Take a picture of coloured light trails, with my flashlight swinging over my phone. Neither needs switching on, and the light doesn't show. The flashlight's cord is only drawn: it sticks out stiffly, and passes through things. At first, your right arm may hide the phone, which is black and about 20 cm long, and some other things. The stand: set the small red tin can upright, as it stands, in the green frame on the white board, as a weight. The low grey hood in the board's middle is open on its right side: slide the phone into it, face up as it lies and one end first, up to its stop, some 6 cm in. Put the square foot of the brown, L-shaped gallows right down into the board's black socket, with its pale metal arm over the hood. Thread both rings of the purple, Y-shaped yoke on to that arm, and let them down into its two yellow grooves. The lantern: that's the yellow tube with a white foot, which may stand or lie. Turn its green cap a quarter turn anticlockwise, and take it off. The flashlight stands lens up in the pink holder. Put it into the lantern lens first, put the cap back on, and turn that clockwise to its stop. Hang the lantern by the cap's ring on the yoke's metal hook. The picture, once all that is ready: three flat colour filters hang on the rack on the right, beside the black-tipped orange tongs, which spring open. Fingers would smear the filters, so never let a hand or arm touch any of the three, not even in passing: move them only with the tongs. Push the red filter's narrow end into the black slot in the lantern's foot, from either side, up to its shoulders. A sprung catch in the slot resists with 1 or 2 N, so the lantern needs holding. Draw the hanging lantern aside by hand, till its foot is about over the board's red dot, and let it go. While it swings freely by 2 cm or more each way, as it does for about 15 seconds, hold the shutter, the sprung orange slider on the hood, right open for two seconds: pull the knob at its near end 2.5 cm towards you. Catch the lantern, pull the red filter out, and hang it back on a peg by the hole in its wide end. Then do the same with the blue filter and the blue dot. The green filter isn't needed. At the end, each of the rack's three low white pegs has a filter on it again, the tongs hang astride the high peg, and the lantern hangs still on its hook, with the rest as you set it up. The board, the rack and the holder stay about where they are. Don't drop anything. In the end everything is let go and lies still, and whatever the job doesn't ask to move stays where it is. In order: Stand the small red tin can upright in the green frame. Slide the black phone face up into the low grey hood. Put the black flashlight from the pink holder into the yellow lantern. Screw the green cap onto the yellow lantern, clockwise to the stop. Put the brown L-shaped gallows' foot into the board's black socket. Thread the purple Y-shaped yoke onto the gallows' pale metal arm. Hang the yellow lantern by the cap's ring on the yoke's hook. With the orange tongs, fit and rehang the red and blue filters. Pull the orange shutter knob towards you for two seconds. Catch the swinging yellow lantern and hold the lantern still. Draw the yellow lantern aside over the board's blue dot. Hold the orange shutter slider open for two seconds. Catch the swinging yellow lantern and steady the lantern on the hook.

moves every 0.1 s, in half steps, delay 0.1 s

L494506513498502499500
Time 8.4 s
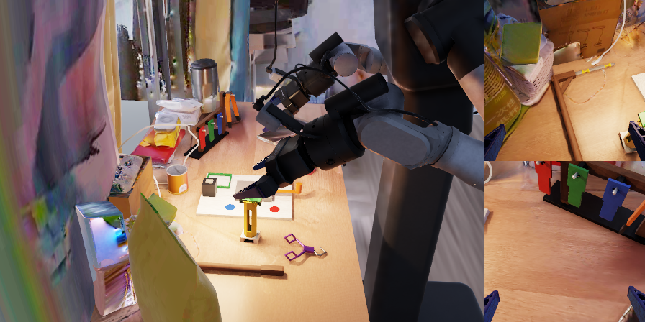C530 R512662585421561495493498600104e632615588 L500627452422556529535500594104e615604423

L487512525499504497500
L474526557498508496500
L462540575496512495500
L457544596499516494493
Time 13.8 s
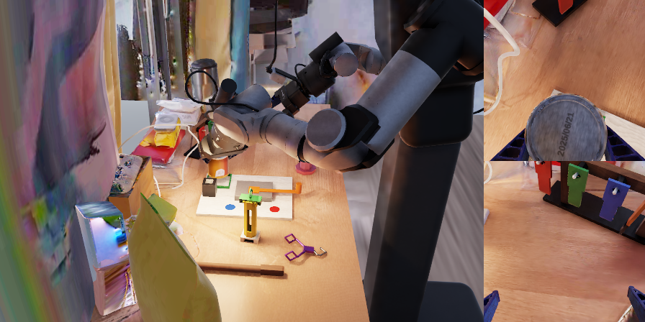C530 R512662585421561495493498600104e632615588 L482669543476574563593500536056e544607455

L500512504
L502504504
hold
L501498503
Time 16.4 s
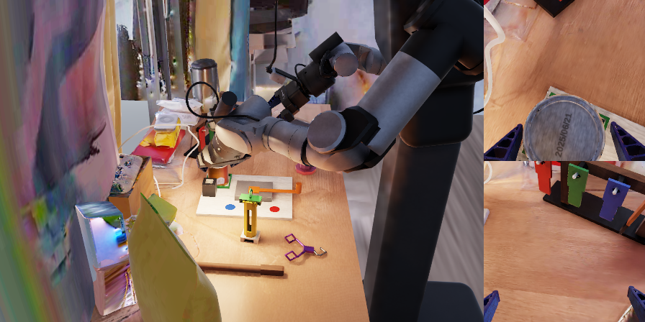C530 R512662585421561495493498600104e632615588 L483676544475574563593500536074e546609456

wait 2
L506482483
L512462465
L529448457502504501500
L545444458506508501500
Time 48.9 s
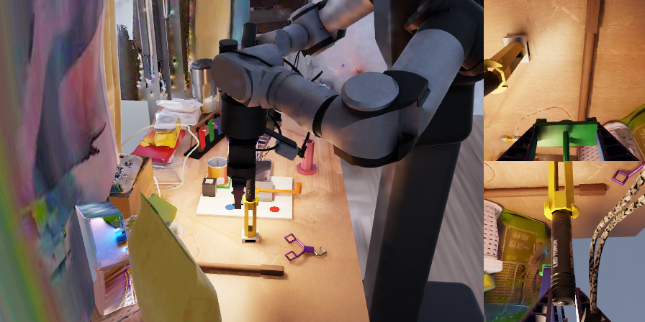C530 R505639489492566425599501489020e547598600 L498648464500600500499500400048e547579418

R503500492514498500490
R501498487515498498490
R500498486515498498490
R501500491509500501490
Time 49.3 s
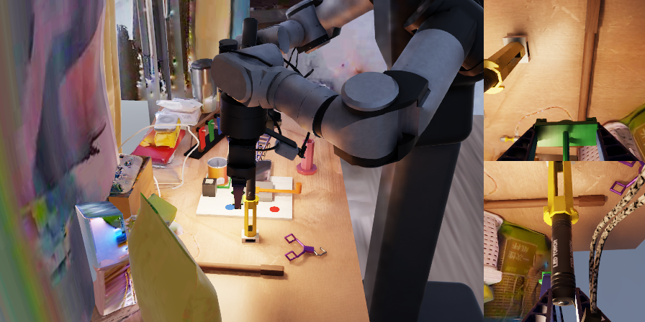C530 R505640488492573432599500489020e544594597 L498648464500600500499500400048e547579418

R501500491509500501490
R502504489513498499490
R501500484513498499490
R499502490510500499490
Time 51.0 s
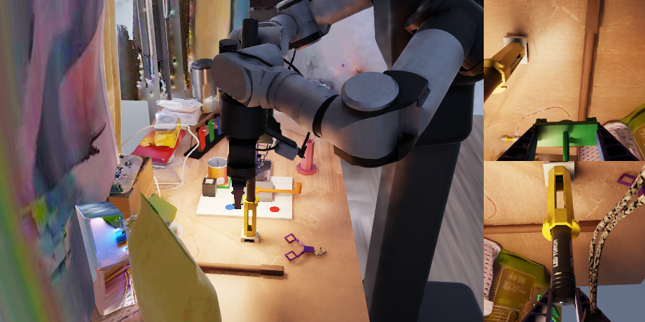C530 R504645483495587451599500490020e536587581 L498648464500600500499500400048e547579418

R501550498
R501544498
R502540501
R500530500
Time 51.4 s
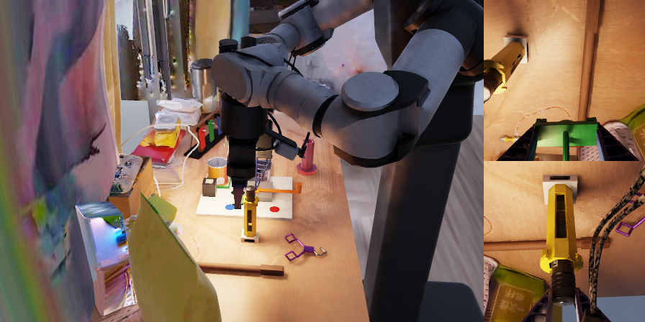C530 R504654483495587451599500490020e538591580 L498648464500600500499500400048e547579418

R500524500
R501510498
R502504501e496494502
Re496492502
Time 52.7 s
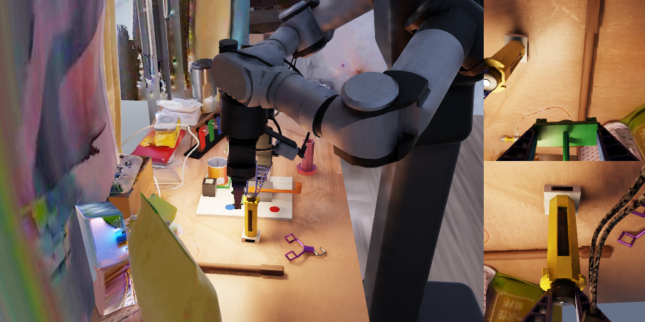C530 R504658483495587451599500490020e538592580 L498648464500600500499500400049e547579418

R500500500500500500512
hold
hold
hold
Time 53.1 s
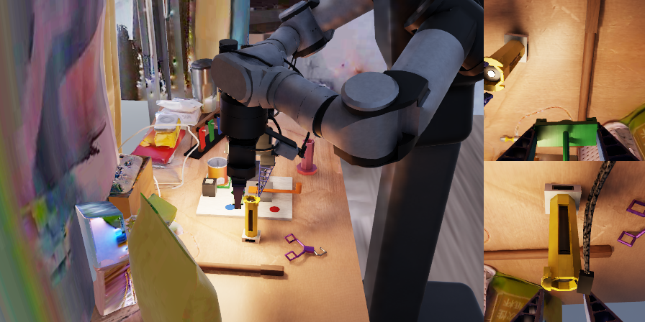C530 R504658483495587451599500490033e538591580 L498648464500600500499500400049e547579418

hold
R500476514
R502450532
R500452564492508505500
R504470588487516506500
R509490607485520505500
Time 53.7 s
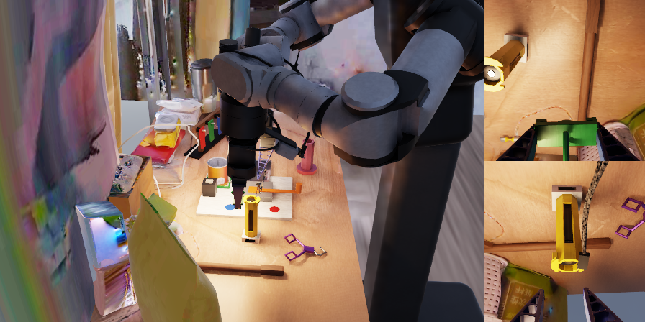C530 R504651493491585449599501485033e540590592 L498648464500600500499500400049e547579418

R510488605481522504500 Le497486498
R509492610481522504500e596526614 L502502508500502500490e496488500
R509492607482522506500e606520602 L504506512500504500490
R508492609482524506500 L511514531500510500490
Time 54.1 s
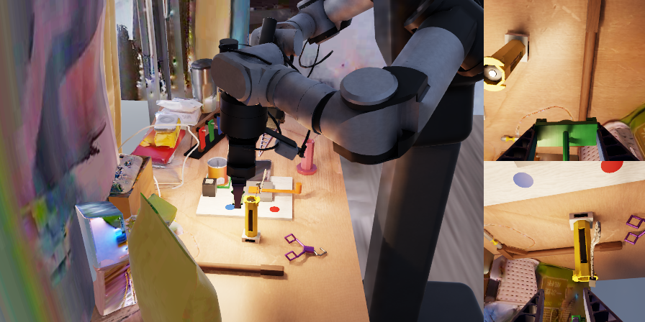C530 R505649515479578441595502469033e556593617 L498648465500600500498500400049e546578418

R507492610482524506500 L518520542500514500490
R506494596485520505500 L524524553500516500490
R504496580488518504500 L523526554500516500490
R502498553492512502500e552490526 L524526553500516500490
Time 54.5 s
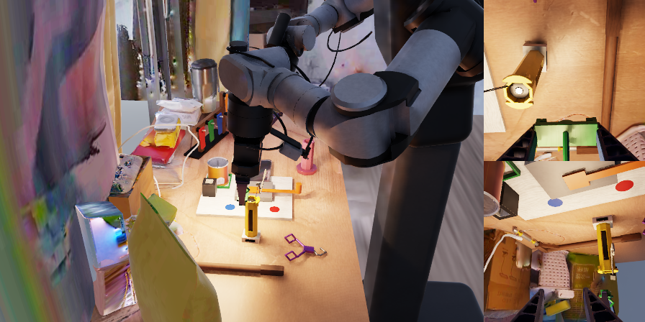C530 R506647536466569436589501455033e574590633 L501652473499600500489500401048e545581422

R502500534494508501500e534496514 L521524549500514500490
R500498514 L515516536498510499490
R501500506 L511510524498508499490
L505504510
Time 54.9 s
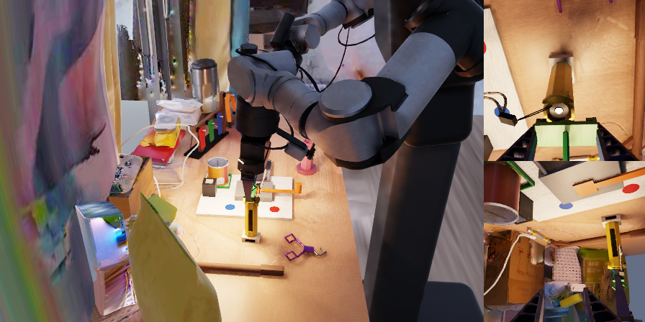C530 R507647542463567436587500450033e581588636 L505656481499600500481500402048e543585426

L503502502
hold
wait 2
L502506501
L502510501501498498490
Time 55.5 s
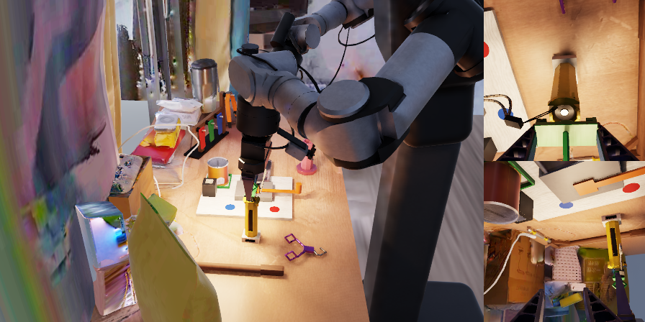C530 R507647542463567436587500450033e581588636 L505656483499600500479500402049e542585427

L502512504
L502508501
L502508501
L500512500
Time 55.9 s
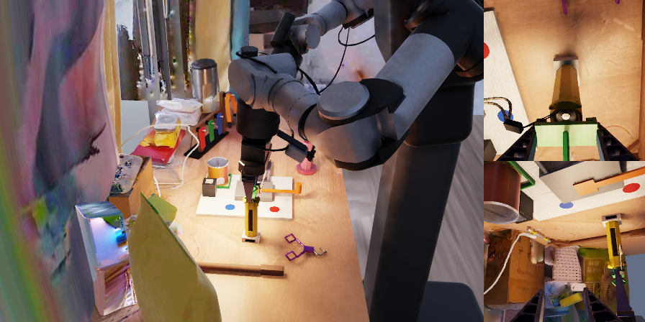C530 R507647542463567436587500450033e581588636 L505658483500600500480500402049e542586427

L502514501
L502510501
L502510501
L500510500
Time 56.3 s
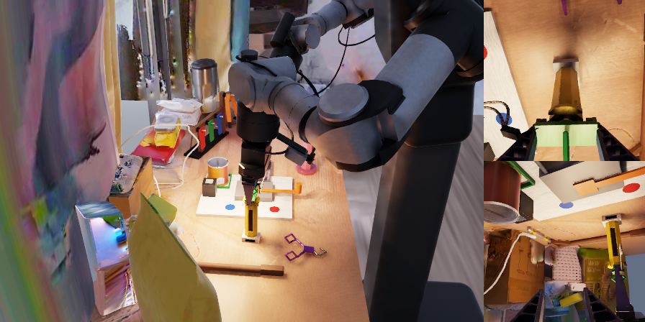C530 R507647542463567436587500450033e581588636 L505659483500600500480500402049e543587427

L502510501
L500508500
L502508501
L500506500
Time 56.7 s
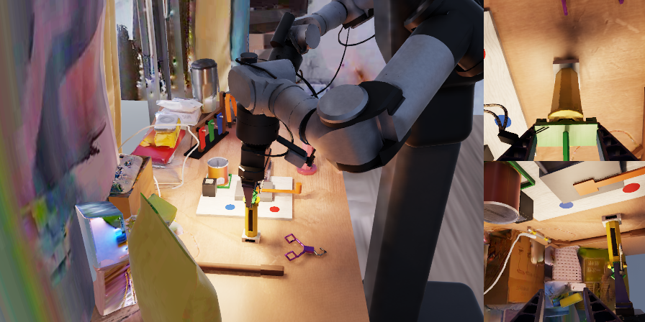C530 R507647542463567436587500450033e581588636 L505661483500600500480500402049e543587428

L502504501
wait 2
L500502500500514500490
L500504500500526500490
L501504498500546500490
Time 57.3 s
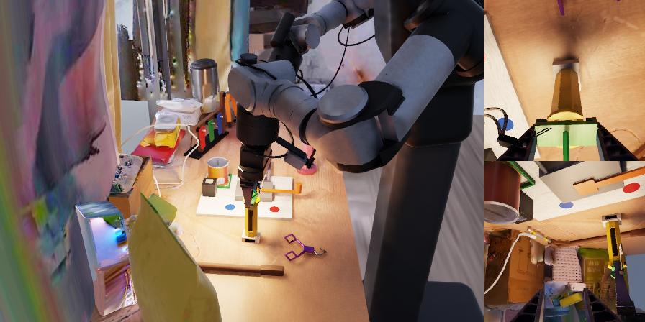C530 R507647542463567436587500450033e581588636 L505661483500600500476500403049e543587428

L501504498500564500490
L502504497500570500490
L502506497498568499490
L502506497498568499490
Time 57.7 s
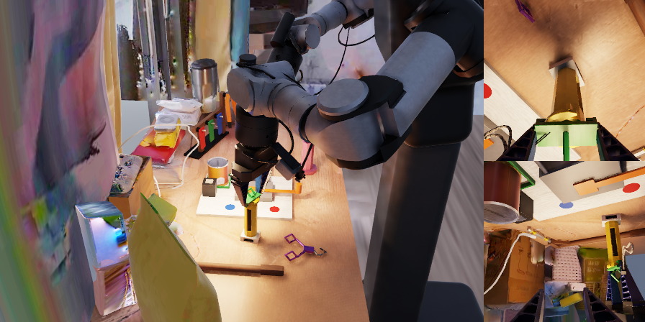C530 R507647542463567436587500450033e581588636 L505661483499600501437500423049e542585426

L501504494499570497490e500500500
L503504492498570499490e502504501
L501506494498566499490
L501506494498568499490
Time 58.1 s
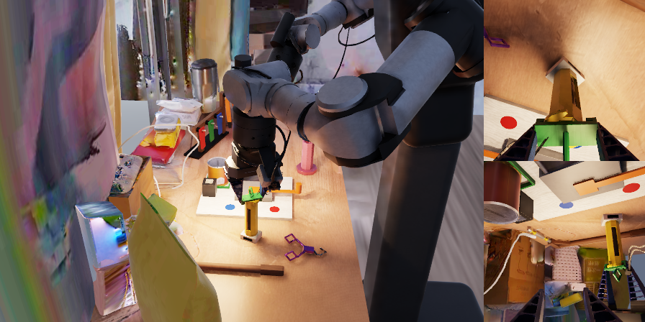C530 R507647542463567436587500450033e581588636 L505661484500600501404500473048e542583426

L498506492498568499490
L500506493498568499490
L500506493497566501490
L499506494497556501490
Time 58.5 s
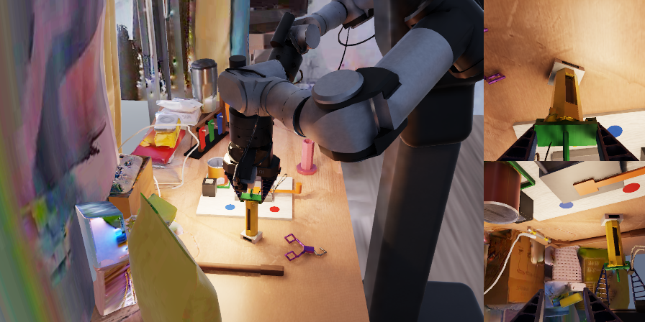C530 R507647542463567436587500450033e581588636 L505661484500600501403500525048e540581427

L500506493498546499490e500506504
L500506493498530499490e502510504
L500504496498516499490
L500504496498506499490
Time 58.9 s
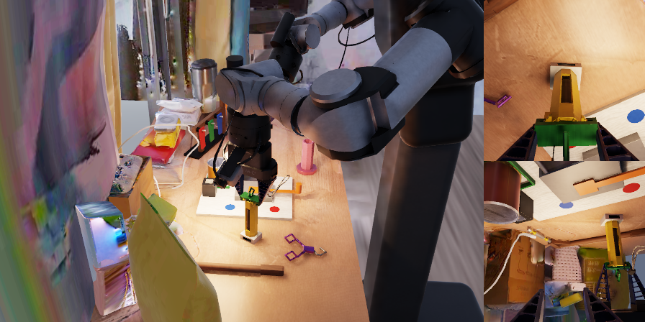C530 R507647542463567436587500450033e581588636 L504661483500600501415500553048e539581428

L500506496
L502506497
L502504497
L500504496
L500504496
L500504496
L500504496
L500504496500512500490
L500504496500524500490
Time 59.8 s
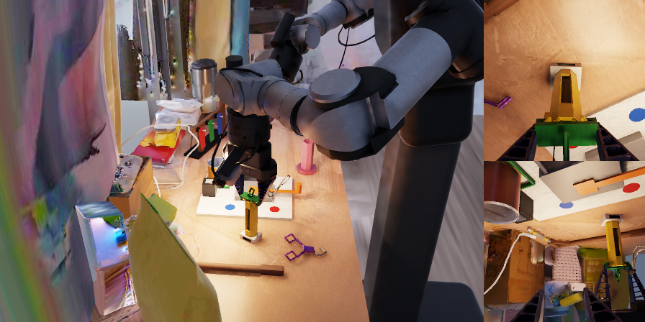C530 R507647542463567436587500450033e581588636 L504661483500600501416500554048e539582428

L500504496498522499490
L500504496498518499490
L502504497500510500490
L501504498
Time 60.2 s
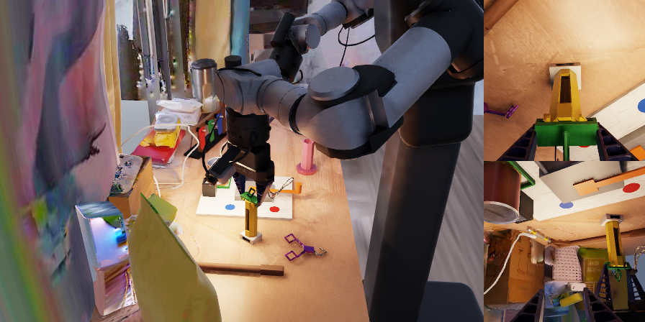C530 R507647542463567436587500450033e581588636 L504661483500600501426500567048e539581428

L501504498
L501504498
L501504498
L501504498
L501504498
L501504498
L501504498498500499517
L501504498498500499516
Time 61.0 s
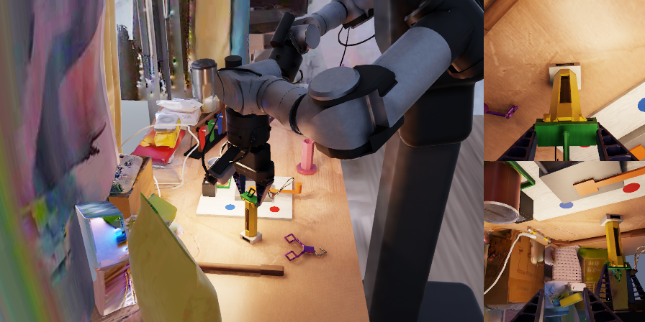C530 R507647542463567436587500450033e581588636 L504661483500600501427499568049e539581428

L501504498500500500514
hold
hold
hold
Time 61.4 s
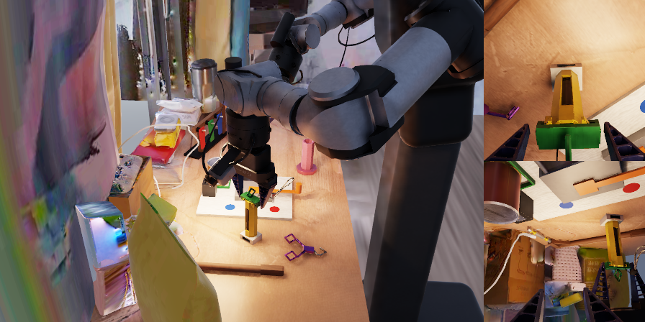C530 R507647542463567436587500450033e581588636 L505662483500600500427500568063e539581428

hold
L500472500
L500444500
L490438496498486503500
L486448492497474505500
L481472486496458507496
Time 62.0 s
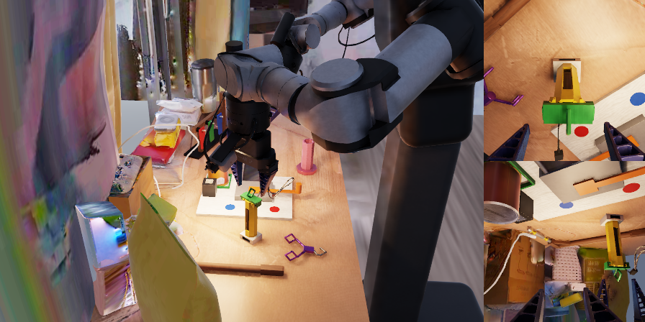C530 R507647542463567436587500450033e581588636 L504653482499600500422500562063e538577427

L475494480495442508500
L476504478493438507494
L477504476493440507500
L475506480494440510494
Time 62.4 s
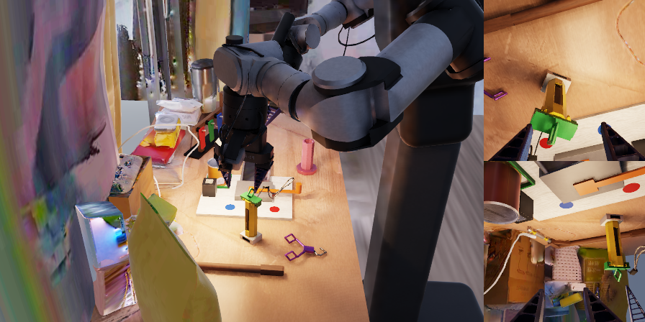C530 R507647542463567436587500450033e581588636 L499651478494600494403496525057e538576426

L476508478494438510500
L478512479493440507494
L476516478493438507500
L478522479495438508494
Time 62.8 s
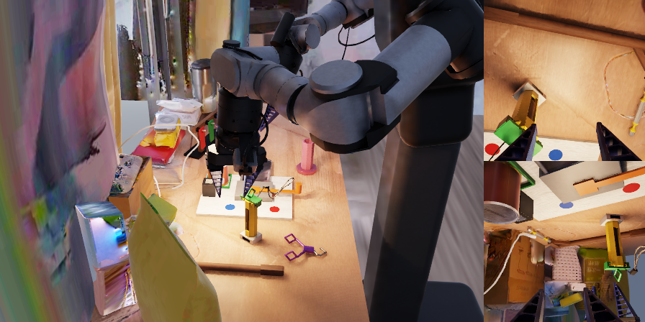C530 R507647542463567436587500450033e581588636 L494652474492599487402490486051e538578428

L478526479495440508500e489506517
L479532477493438507495e488508523
L474532477492438509500
L476538478493438507495
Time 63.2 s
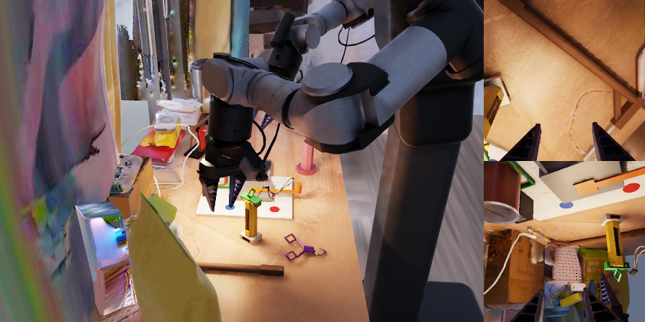C530 R507647542463567436587500450033e581588636 L488658469493597478423481439044e536581432

L477542476493438507500
L479544477493438507494
L479544477493438507500
L479540480493444507495
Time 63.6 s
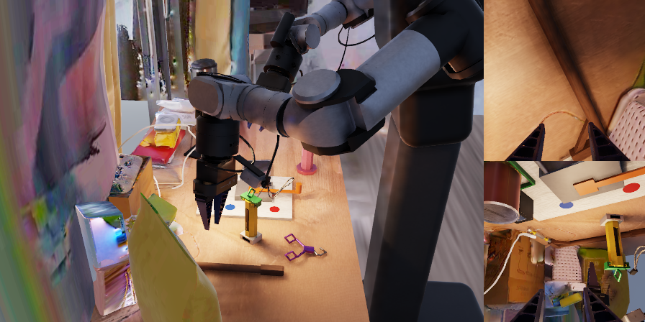C530 R507647542463567436587500450033e581588636 L483667464499596472460474412037e534586440

L480534483496450507500
L486524489497464505500
L489514491498478503500
L495506497499490502500
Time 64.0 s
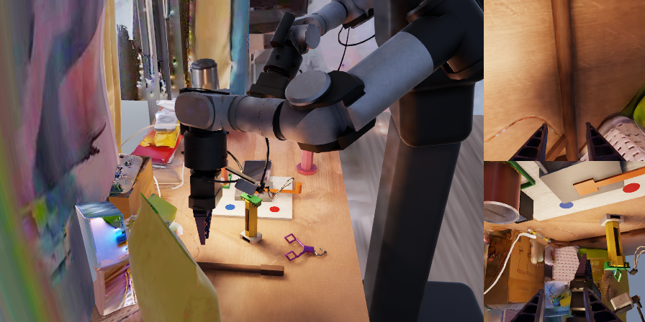C530 R507647542463567436587500450033e581588636 L480673461504595469489470405033e533589447

hold
hold
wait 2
L501524491
L501548484501502498500
